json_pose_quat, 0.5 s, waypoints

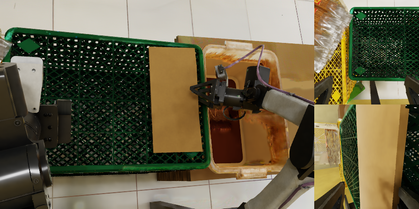R 389 -172 41, 27 87 -41, -2 -43 -90, 59. L 276 269 322, 47 0 -88, -2 -100 0, 90. Camera 160 211 862, 22 -29 -93, -7 -96 29
{"right": {"position": [0.389, -0.172, 0.041], "rotation": [0.529, -0.837, 0.081, -0.111], "gripper": 0.059}, "left": {"position": [0.276, 0.269, 0.322], "rotation": [0.000, 0.970, -0.009, 0.245], "gripper": 0.090}}

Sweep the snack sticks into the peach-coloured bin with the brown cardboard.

{"right": {"position": [0.384, -0.213, 0.091], "rotation": [0.531, -0.838, 0.075, -0.105], "gripper": 0.080}}
